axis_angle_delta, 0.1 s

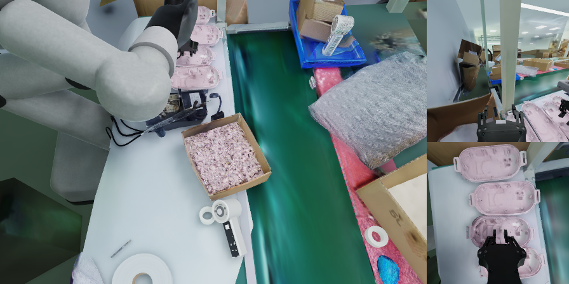R 325 37 41, 7 37 -93, 98 -19 -1, 23. L 366 320 166, 93 -28 -24, -29 -96 0, 69. Camera 366 -714 790, 3 46 -89, 100 -7 -1

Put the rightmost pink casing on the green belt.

right position: 0.3 0.0 1.4; rotation: -0.09 -0.99 0.10 0.6; gripper: 2.4
